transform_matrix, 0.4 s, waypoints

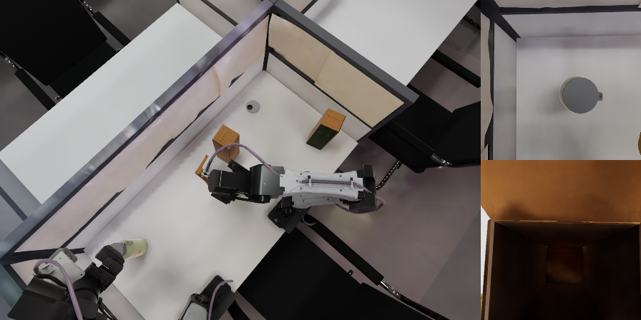R 215 -107 193, 49 11 -86, 24 -97 1, 66. L 278 281 317, 48 2 -88, 1 -100 -1, 94. Camera 75 -30 1009, 17 -19 -97, -74 -67 0
right matrix: 0.837 0.236 0.494 0.215 0.208 -0.972 0.111 -0.107 0.506 0.010 -0.862 0.193; gripper: 0.066
left matrix: 0.877 0.010 0.481 0.278 0.003 -1.000 0.016 0.281 0.481 -0.012 -0.877 0.317; gripper: 0.094

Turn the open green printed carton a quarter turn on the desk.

right matrix: 0.684 0.602 0.412 0.225 0.520 -0.799 0.304 -0.086 0.512 0.006 -0.859 0.202; gripper: 0.063
left matrix: 0.877 0.010 0.481 0.278 0.003 -1.000 0.016 0.281 0.481 -0.012 -0.876 0.317
